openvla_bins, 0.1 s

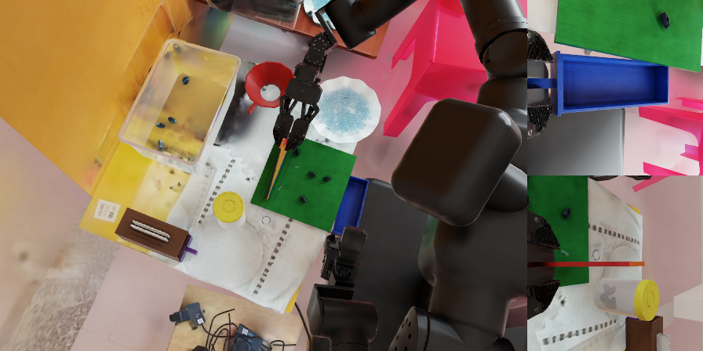R 54 -77 1312, -32 92 23, -93 -35 11, 4. L 199 169 1356, 17 -33 93, 96 26 -8, 10. Camera 1317, 0 -31 -95

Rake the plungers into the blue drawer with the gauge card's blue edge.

133 130 127 128 128 128 0 126 127 129 128 128 128 0
